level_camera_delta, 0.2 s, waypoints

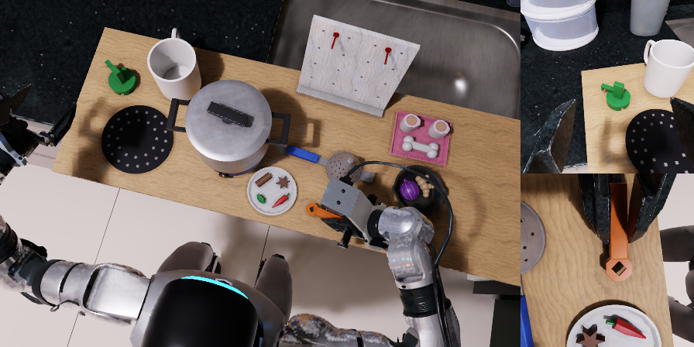R 125 819 130, -60 76 25, -39 1 -92, 15. L -332 654 287, 39 27 88, 92 -2 -40, 78. Camera 848, 0 97 25, 100 0 0

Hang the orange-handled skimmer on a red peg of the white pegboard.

R500470510498501500485 L500500500500500501500
